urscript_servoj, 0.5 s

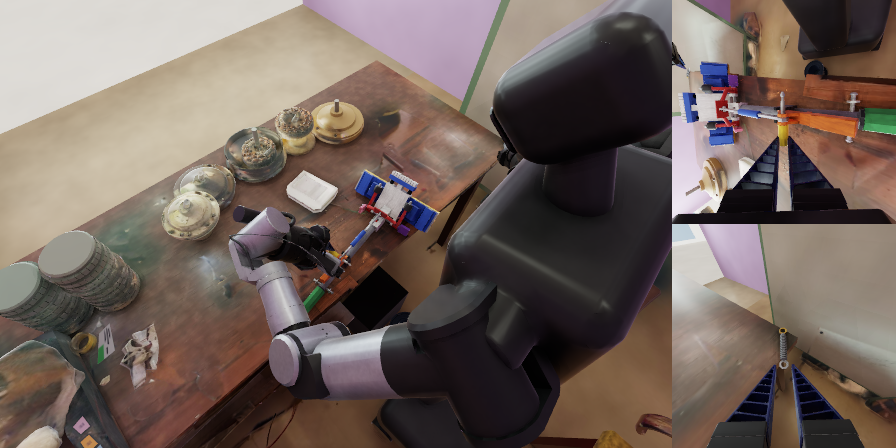R joints 21 -13 -29 -99 11 30 -42, 194 -640 30, 47 -72 -50, -84 -54 0, 24. L joints -39 29 -20 -75 74 90 -116, 358 77 70, -23 -57 -79, -10 82 -56, 14. Camera 49 386 910, 37 -39 -85, -72 -69 0
servoj([0.3719, -0.2189, -0.5108, -1.7226, 0.1957, 0.5182, -0.7342]) # right
rq_move(195) # right
servoj([-0.6878, 0.5142, -0.3420, -1.3025, 1.2960, 1.5699, -2.0177]) # left
rq_move(221) # left

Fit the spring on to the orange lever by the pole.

servoj([0.3226, -0.2962, -0.4892, -1.5806, 0.2240, 0.4528, -0.6661]) # right
rq_move(255) # left
